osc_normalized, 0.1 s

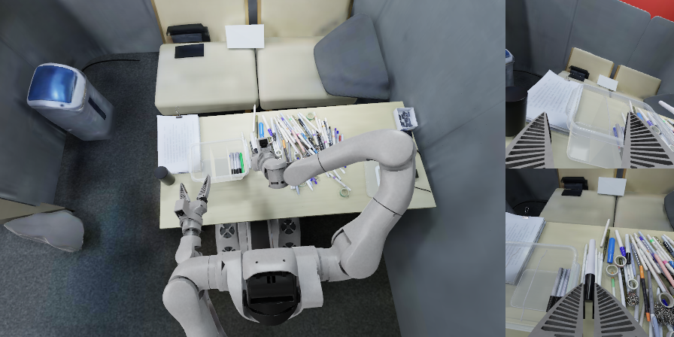R 462 -2 215, 54 15 -83, 19 -98 -6, 13. L 354 272 207, 93 3 -37, 15 -94 31, 119. Camera 33 34 1272, 32 -1 -95, -6 -100 -1

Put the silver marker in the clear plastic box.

[-0.047, 0.060, 0.019, -0.002, 0.035, 0.009, 0.88, 0.000, 0.000, 0.000, 0.000, 0.000, 0.000, -0.98]
